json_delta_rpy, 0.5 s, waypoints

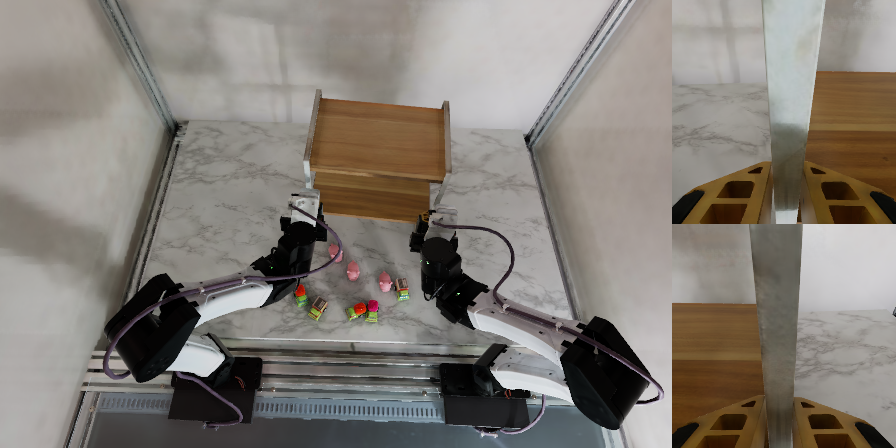R 327 -172 202, 98 -8 -20, -8 -100 1, 12. L 354 108 207, 98 -9 -18, -9 -100 1, 12. Camera -127 47 978, 48 0 -88, 3 -100 2

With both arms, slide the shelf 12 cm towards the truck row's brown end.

{"right": {"position": {"x": 17.2, "y": -64.2, "z": 2.3}, "rotation": {"roll": 0.6, "pitch": -0.7, "yaw": 2.1}, "grip": 0.00}, "left": {"position": {"x": 8.5, "y": -64.2, "z": -0.3}, "rotation": {"roll": 1.1, "pitch": 0.2, "yaw": 2.1}, "grip": 0.00}}
